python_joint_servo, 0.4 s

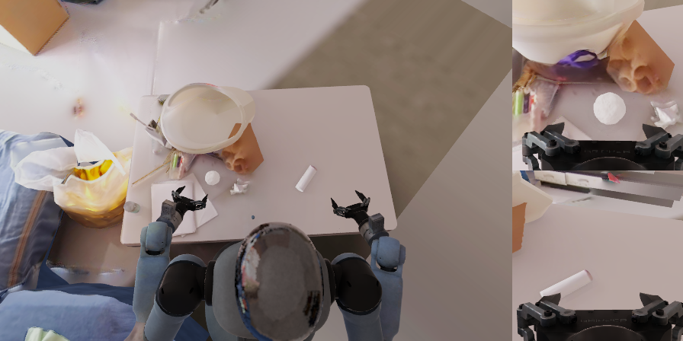R joints -113 76 71 137 18 -32 -37, 305 -326 170, 79 21 -58, 28 -96 3, 103. L joints 104 -64 -56 -133 -20 42 27, 341 279 125, 71 -27 -65, -35 -94 1, 103. Camera 43 33 1218, 33 -1 -94, -1 -100 0
right.servo_j([-1.964, 1.318, 1.237, 2.388, 0.321, -0.557, -0.643])
right.gripper.move(0.103)
left.servo_j([1.807, -1.122, -0.981, -2.330, -0.346, 0.732, 0.465])
left.gripper.move(0.103)

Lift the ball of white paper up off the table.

left.servo_j([1.770, -0.933, -0.850, -2.288, -0.515, 0.737, 0.260])
